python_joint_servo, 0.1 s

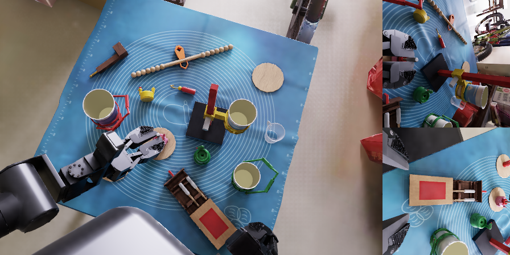R joints -2 -56 60 -130 -21 47 0, 179 -89 44, 19 46 -86, 93 -38 0, 82. L joints 32 39 -17 -111 22 7 3, 324 189 74, 76 -35 -55, -42 -91 -1, 9. Camera 165 10 941, 25 12 -96, 43 -90 0
right.servo_j([-0.032, -0.975, 1.040, -2.271, -0.374, 0.826, 0.007])
right.gripper.move(0.082)
left.servo_j([0.557, 0.677, -0.291, -1.943, 0.377, 0.119, 0.057])
left.gripper.move(0.009)

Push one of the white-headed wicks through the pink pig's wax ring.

left.servo_j([0.548, 0.672, -0.299, -1.925, 0.374, 0.126, 0.056])
left.gripper.move(0.000)
